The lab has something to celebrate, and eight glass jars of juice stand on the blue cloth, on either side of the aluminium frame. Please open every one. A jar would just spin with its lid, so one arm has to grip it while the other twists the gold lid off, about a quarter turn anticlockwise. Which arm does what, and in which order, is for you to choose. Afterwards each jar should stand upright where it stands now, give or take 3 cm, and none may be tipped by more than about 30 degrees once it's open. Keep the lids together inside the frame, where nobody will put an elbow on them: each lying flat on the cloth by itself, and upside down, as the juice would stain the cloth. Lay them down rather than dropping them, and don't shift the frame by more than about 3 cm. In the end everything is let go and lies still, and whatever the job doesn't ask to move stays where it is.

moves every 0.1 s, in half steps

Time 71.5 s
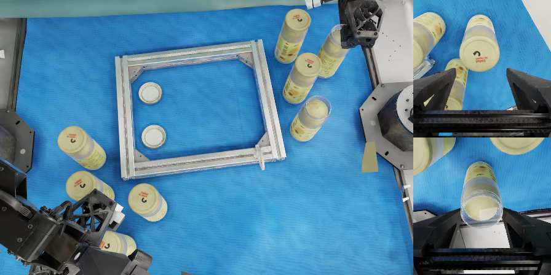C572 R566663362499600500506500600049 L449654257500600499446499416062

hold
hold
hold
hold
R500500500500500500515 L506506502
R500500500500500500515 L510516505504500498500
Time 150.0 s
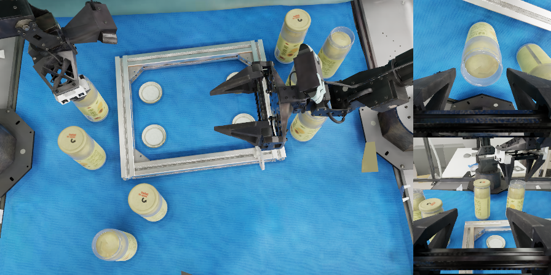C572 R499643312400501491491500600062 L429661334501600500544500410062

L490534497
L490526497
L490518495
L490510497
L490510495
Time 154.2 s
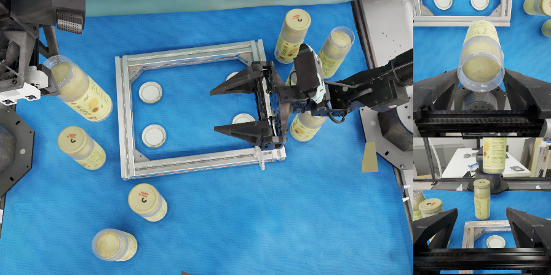C572 R499643312400501491491500600062 L441616314516599500513497401049

L524506424488524497490
L522510428490524497490
L516526429490524501490
L510540429492524503490
L503548436493522507490
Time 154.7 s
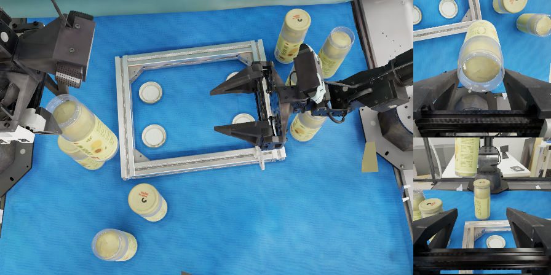C572 R499643312400501491491500600062 L444619299517598490496491401049

L495562443497522510490
L488574449499522514490
L486572457501520514490
L483578460503520514490
L483584464507520513490
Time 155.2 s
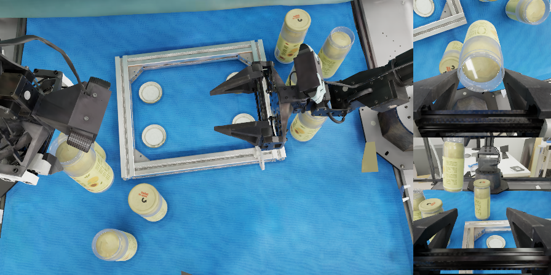C572 R499643312400501491491500600062 L441632289509599488483490402049

L484576473507518511490
L484578475507518511490
L484584479509518511490
L487566485507514509490
L487564487509512507490
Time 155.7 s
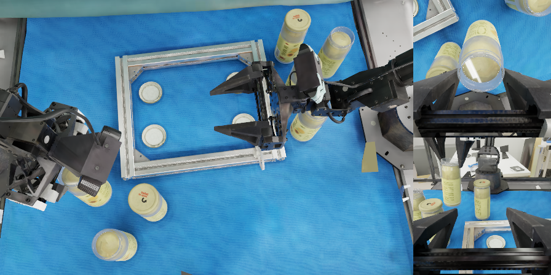C572 R499643312400501491491500600062 L439645285503600492473493404049

L489566491510512505490
L489556491508510505490
L490550495508508505490
L492550499508506505490
L492548497506506504490
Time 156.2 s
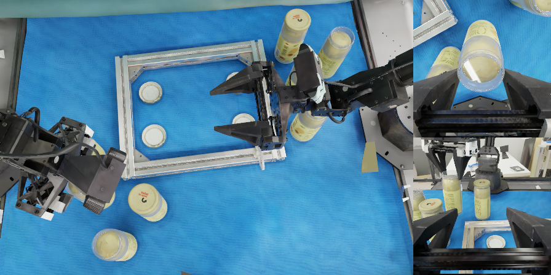C572 R499643312400501491491500600062 L439655284502600497467498405049

L490540499506506504490
L490536499504504504490
L490532499
L492532499
L492528499
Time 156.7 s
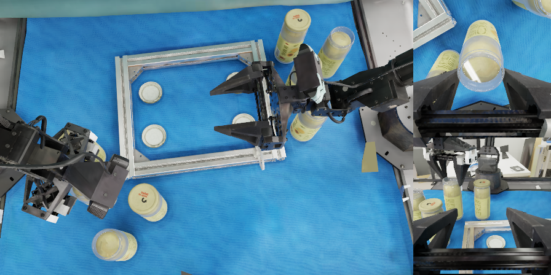C572 R499643312400501491491500600062 L439659283502600498466499406049

L490528499
L490530499
L492526501
L490520501
L490516501
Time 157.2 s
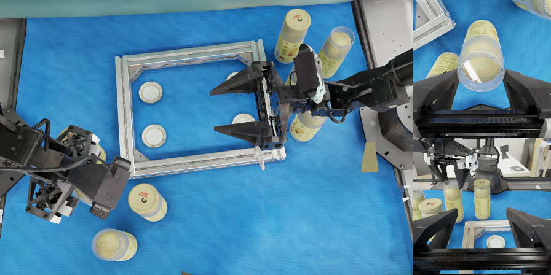C572 R499643312400501491491500600062 L439662283502600498466499406049

L490516501
L490514499
L492510499
L494506499
L498504500
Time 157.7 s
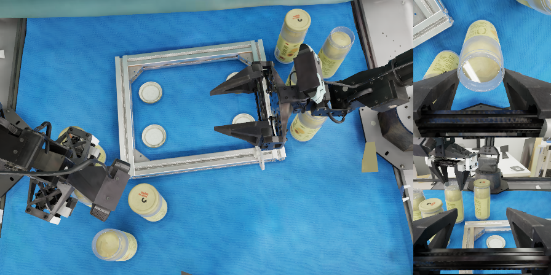C572 R499643312400501491491500600062 L438663283500600499466499406049

hold
hold
hold
hold
R472514498500500496500 L500500500500500500515
R446526495501500490500 L500498500500500500515
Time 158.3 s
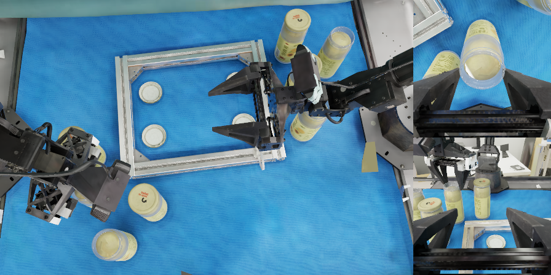C572 R497644312400502491491500600062 L438664283500600499466499406056

R446526495501500490500 L500498500500500500511
R440528495501498490500
R432530494501498492500 L500498500
R422536497501498490500 L500496500
R442526501499498494500
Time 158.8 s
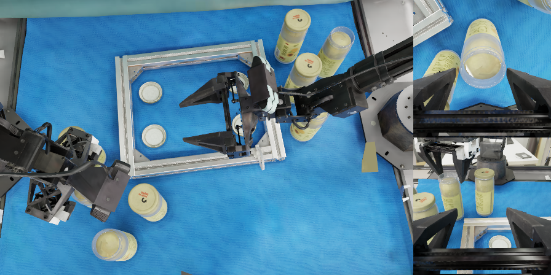C572 R484652310401510489489500599062 L437664283499600499466499406062

R442526503 L502486500
R434532502500498498500 L504476500
R426536500 L504468498498500496500
R444524503500498500500 L504474498
R446524501498496502500 L504466498
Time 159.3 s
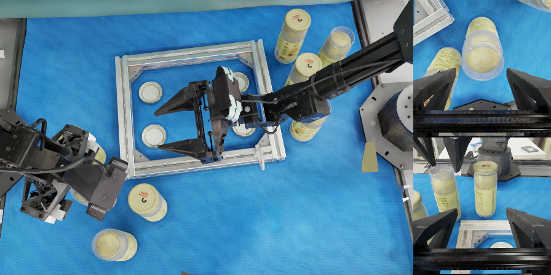C572 R471659309402513487486500599062 L437660283500600499465499406062

R436528503 L502456500
R431532504498496504500 L502452500
R429530504497496508500 L494462528502498498500
R428530502497494512500 L488472553504496500500
R448520504499496510500 L490484549504494500500
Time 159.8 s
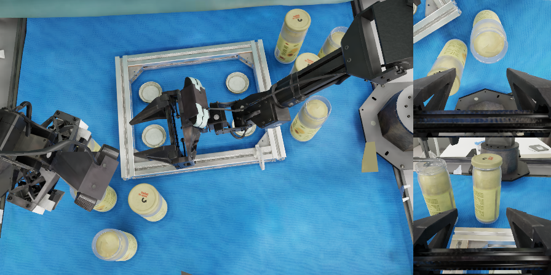C572 R458669308402511482482501598062 L436652287501600500465500406062

R453512504499496510500 L485496555502492502500
R455510504497494510500 L481504557502494504500
R459508507497496510500 L481506555502494504500
R463504507497496510500 L482508547500494504500
R467498507497498510500 L483508539498494502500
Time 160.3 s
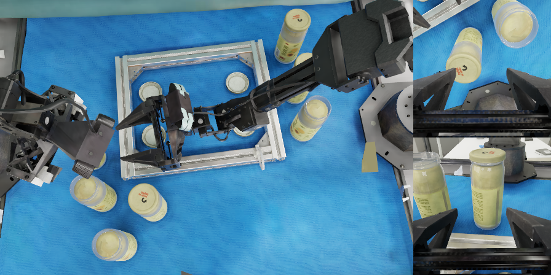C572 R450674307403506478478501597062 L433651297500600501468501405062

R471496506497498510500 L485510533498494502500
R475494508497498508500 L488510527498494502500
R483488507497498508500 L493508517
R483488509499500506500 L493506515
R483488509499500506500 L493506517
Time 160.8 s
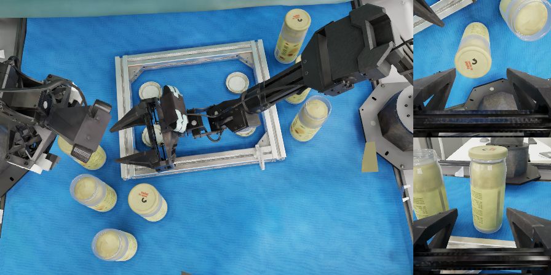C572 R448676307403504476476501597062 L432652301500600500470500405062

R481490506498500506500 L492506519498496500500
R481490506498500506500 L492508519
R483488509498500506500 L493508517
R487486509499500506500 L495506512
R489484509499502506500 L495508508
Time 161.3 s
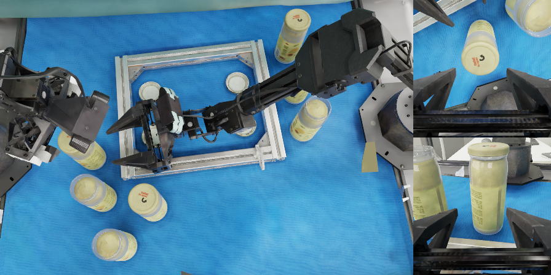C572 R445678306403503474474500597062 L431652305501600500470500404062

R491484509 L496508504
R491480509 L498506504
R493478507 L496506504
R493480509 L496506504
R493482507 L498504502
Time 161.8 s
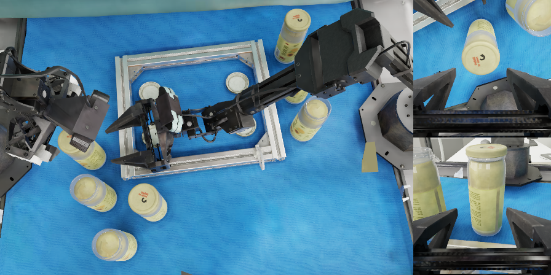C572 R445677307403502475475501597062 L431653305501600500471500404062

R495484508 L498502502
R498490502
R500490500
R498490498
R498490498
R500492498
R500492498
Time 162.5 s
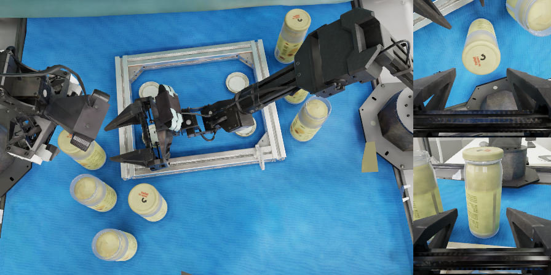C572 R444676308403501476476501597062 L431653305501600499471500404062

R500492498
R500496498
hold
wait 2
R484504499500498498500 L498518502
R468506495 L496534504502500502500
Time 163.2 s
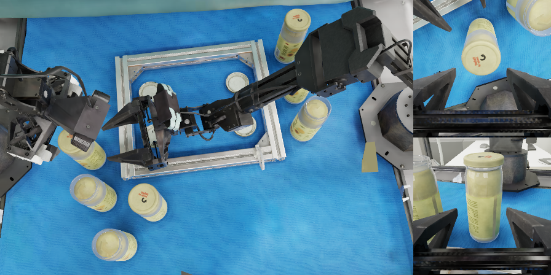C572 R443674307403500475475500597062 L430654305500600499471499404062

R454510492500496498500 L496546504
R451528490499494494500 L496546504
R451530490499494494500 L498540502
R453530488501494494500 L500532502
R461530489501494494500 L502518502
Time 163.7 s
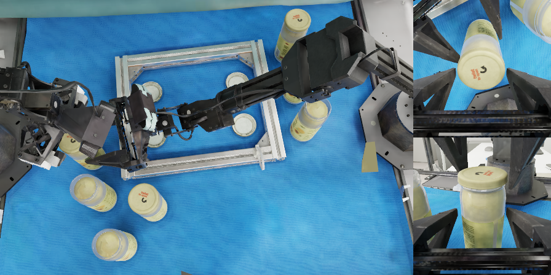C572 R433673305404499471471499596062 L430663306499600500472500404062

R467530489498494496500 L502508500
R480528494498496496500
R492526499
R500528502
R500528502
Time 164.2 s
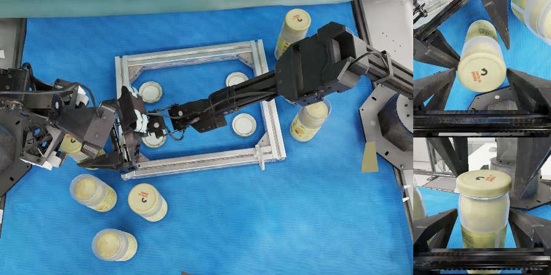C572 R429673304405499468468499595062 L430664306499600500472500404062

R500526502
R500526502
R500520500
R500512502
hold
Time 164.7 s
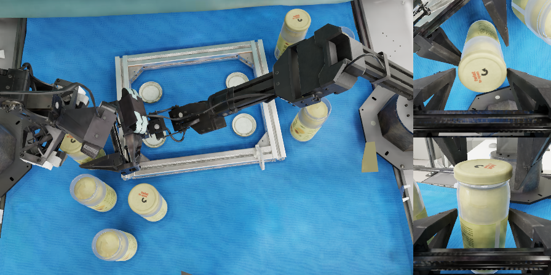C572 R429676304405501468468500595062 L430664306499600500471500404062

hold
R500500502500500500478 L500498500500498498478
R500496504500500502478 L500496500500498498478
R500496498500500502487 L500496500500496498487
R500498498500500500487 L500496500500496498488
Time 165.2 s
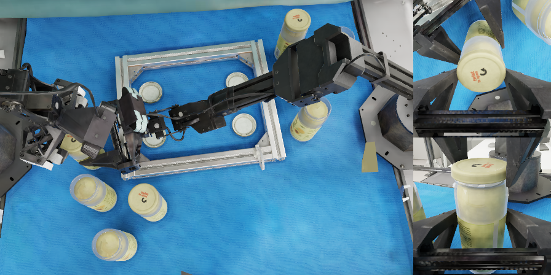C572 R429676304405501469469500595054 L430664306499600500472500404052

R500496496500500502487 L500496498500482498488
L500498500500468498488
L500496500498450498490
L500496498498438498490
L500496498500420498490
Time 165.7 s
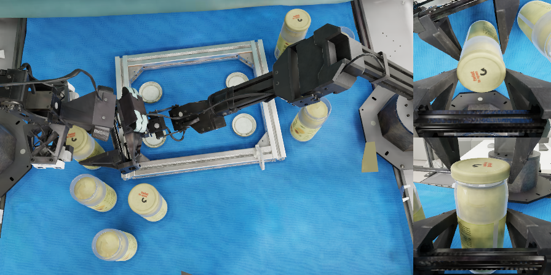C572 R429676305405500469469501595054 L430664306500600500507500400052

L500496500500410498490
L500498500500398498490
L500496500500390498490
L502496500500384498490
R500498496 L500498500500380498490
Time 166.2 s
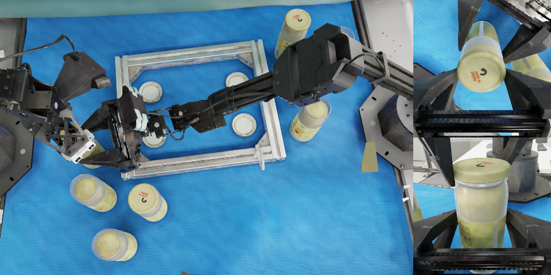C572 R429676305405500470470501595054 L430664306500600500582500442052

R500496496 L500498502500382498490
R501498494 L498498502502388498490
R501498494 L496488502500432500490
R501498494 L496480502502474502490
R501498492 L496480502
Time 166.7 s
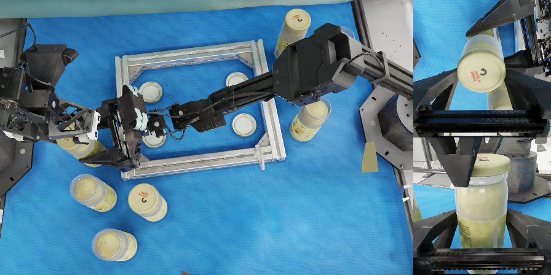C572 R429676306405500470470501595054 L430662306501600500600499497052

R501500492 L498478502
R501500492 L498478502
R501502494 L502476502
R501500492 L504474502
R500500496 L504474502
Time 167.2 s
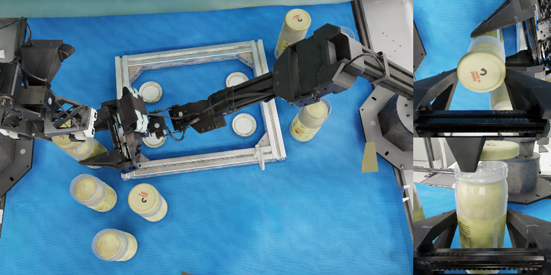C572 R429676304405500469469500595054 L429659306499600500600501498052

L506476502
R499502508 L506482501
R499500506 L506486501
R499500508 L506490501
R499500510 L506490502
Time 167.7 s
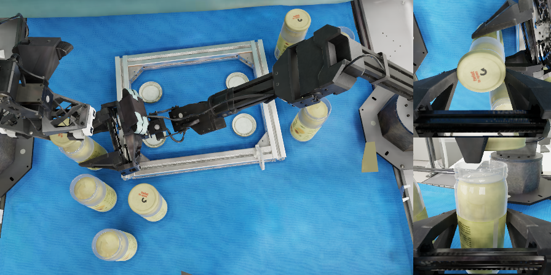C572 R429676303405500468468500595054 L429657306499600500600501498052

R499500508 L506490501
R500500504 L504494500
R499500506 L502496502
R499500506
R499498506
R500502504
R500500504
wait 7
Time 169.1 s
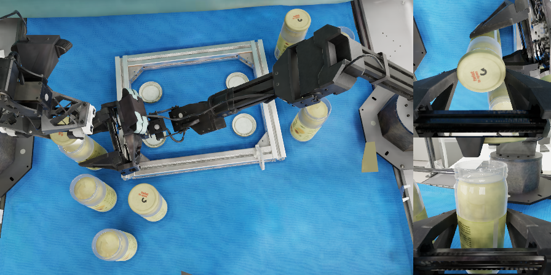C572 R429676304405500469469500595054 L430656306500600501600500498052

R500502502500500500514 L510492501501500494490
R500500500500500500510 L516486501499500488490
R500500500500500500507 L530484503500500480490
L540484503500500476490
R510492501500502502500 L550484506500498472490
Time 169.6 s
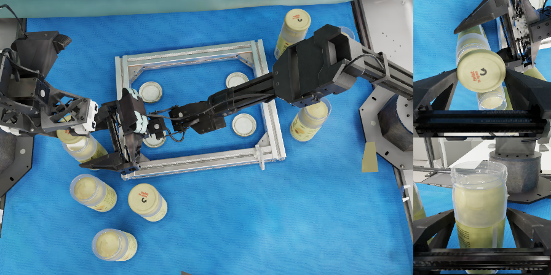C572 R429676304405500469469500595062 L434654306510600501600490498052

R520486506498504502500 L555484509501498468490
R533478513498506504500 L563484511501498462490
R543478512498508504500 L565486511499498460490
R559484515500508504500 L567490512500498458490
R573490516500510502500 L565496511499496460490
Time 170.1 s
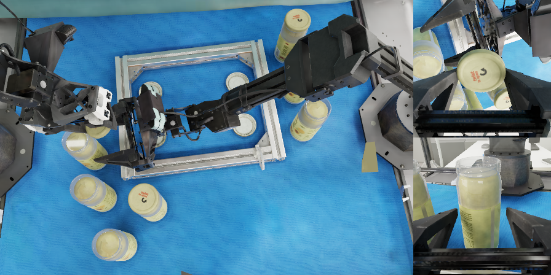C572 R438675307403500474474501597062 L449649308541591501591459499052

R579488513502508496500 L561498511501498462490
R581482513503508490500 L555498511501498464490
R576482508503506486500 L545504512500498472490
R576484506505506484500 L541504509500498474490
R580486505506506480500 L541504511500498474490
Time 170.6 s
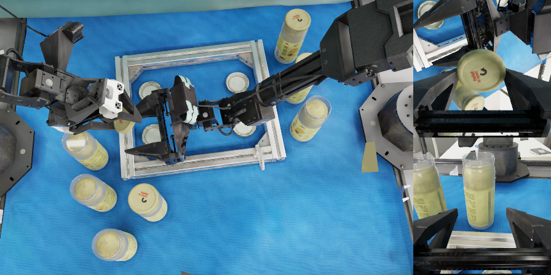C572 R455672311402509481481501598062 L461647309563577502577437500052

R584484505506506478500 L543504510500498472490
R560492501503504484500 L529504510502498482490
R558490497505502486500 L525506508502498482490
R569488496505502484500 L531504509502498478490
R579480495505502482500 L537504511502498474490
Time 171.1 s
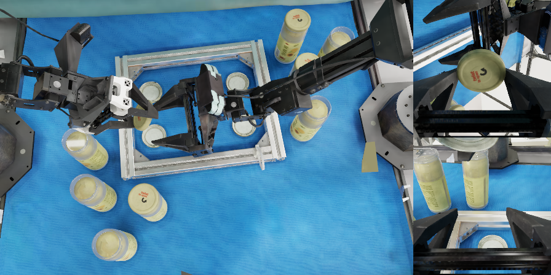C572 R469666314403520486486500599062 L470646310577564503564423501052

R557488489503500488500 L525504508502498482490
R555488489503500492500 L525504510500498480490
R563482491502502494500 L529504510500498476490
R569468494 L535502513500496472490
R547480490 L521504512500496482490
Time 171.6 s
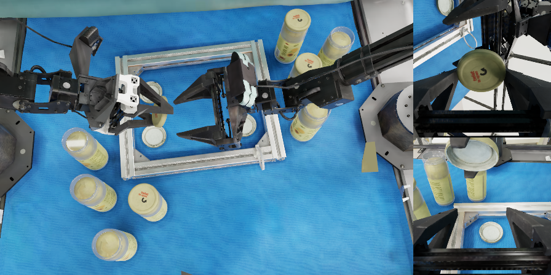C572 R481659315403523490489499599062 L476644311586551504551414501052

R545482492500500502500 L519504510500498482490
R553472492499502506500 L526500506500500476490
R559462493499502510500 L530500506504502472490
R557454493497502516500 L532498507505502470490
R553458492497502518500 L529496510503498470490
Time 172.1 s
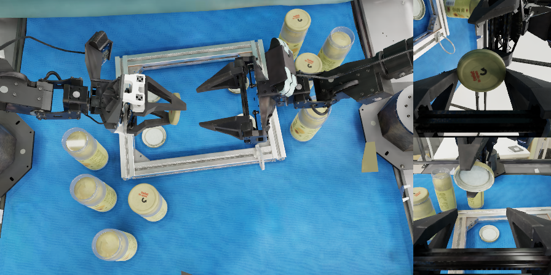C572 R492648316401515493492500600062 L483643312594533505533406502052

R545468494497500516500 L525496510502498474490
R539474493499500516500 L527484510503496470490
R537474495498502518500 L531470511501496464490
R521490492499500510500 L525470510503496470490
R505508490 L517476507502498480490
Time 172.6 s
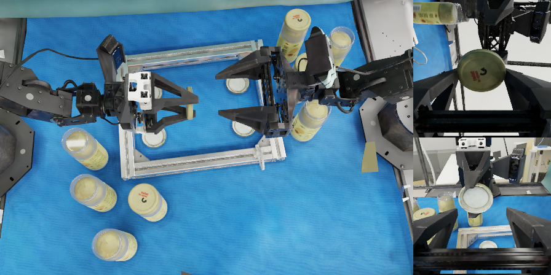C572 R501636317400498495495501600062 L490639313599510506510401502052

R495520488 L514476505501498484490
R491520489 L512478505503498486490
R489524489501496494500 L512480505503498488490
R487524487501496494500 L512478503503500488490
R487522489 L508482503501500490490
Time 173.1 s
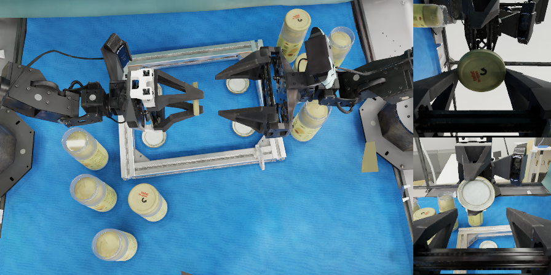C572 R501637317400498495495501600062 L493635313600503507503400502052

R489520491 L504490502501500494490
R489520489 L501492506
R487520489 L499494506
R489518489 L499494506
R493512491 L499492506
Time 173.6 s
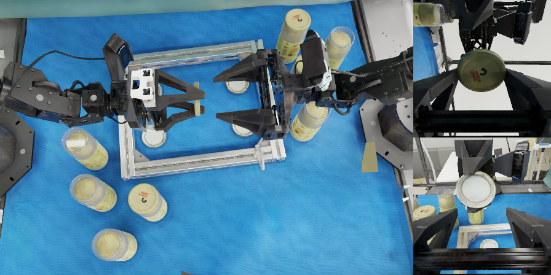C572 R500638316400500495495501600062 L493635313600501506501400502052

R497508494 L499494506
R496504496 L500496504
R498500498 L500496504
hold
hold
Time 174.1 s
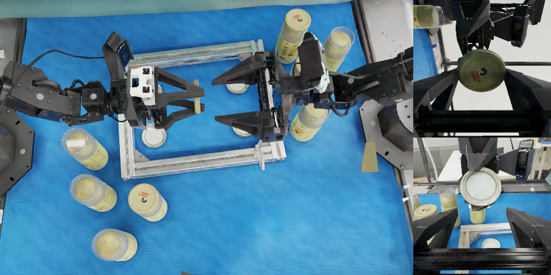C572 R499639315400500494494501600062 L493635314600501507500400502052

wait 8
R484500499
R470500497
R460498495
R456492496
R464474495
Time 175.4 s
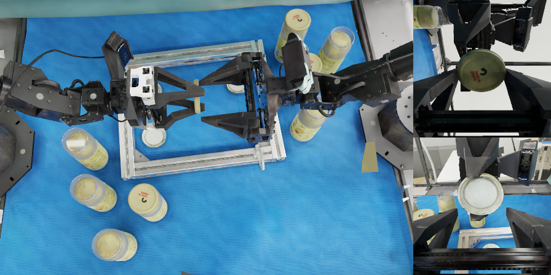C572 R493639315400501494494501600062 L493634314600500507500400501052

R476458496502498504500
R488462497
R496466500
R498484500
R498490502500500502500
